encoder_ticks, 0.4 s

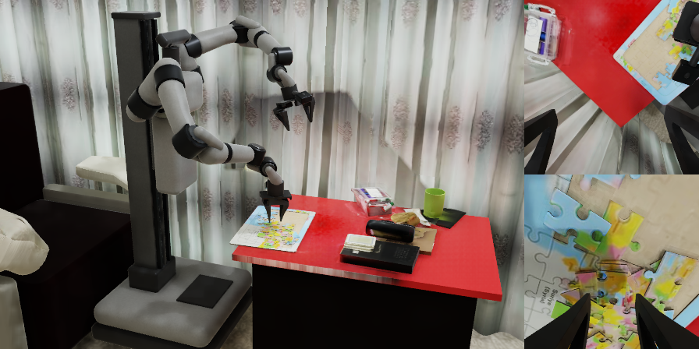R joints -45 32 -78 -107 -33 41 -69, 368 -26 44, 0 -2 -100, 88 48 -1, 36. L joints -103 51 -86 -108 100 62 12, 398 137 341, 31 -2 -95, -67 -71 -21, 89. Camera 914 -1656 830, -32 88 -34, 94 34 0
1532,2407,1158,832,1677,2518,1260,36,880,2630,1069,820,3191,2759,2183,89

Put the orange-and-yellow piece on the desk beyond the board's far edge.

1565,2411,1169,852,1680,2526,1283,36,880,2630,1069,820,3191,2759,2183,89
